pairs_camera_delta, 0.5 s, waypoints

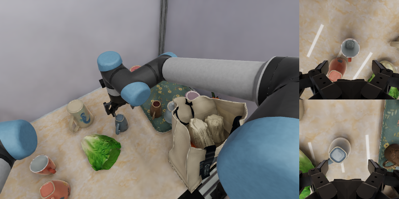R -118 51 732, 3 60 80, 86 -42 28, 78. L -435 182 538, 0 59 81, 39 -75 54, 85. Camera 757, 0 -59 -81

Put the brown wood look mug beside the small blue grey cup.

R: position x=+100 y=-38 z=+24 rotation rx=-2.1 ry=-26.8 rz=-43.5 grip=-1 | L: position x=+0 y=+0 z=+0 rotation rx=-0.1 ry=+0.1 rz=+0.0 grip=+1
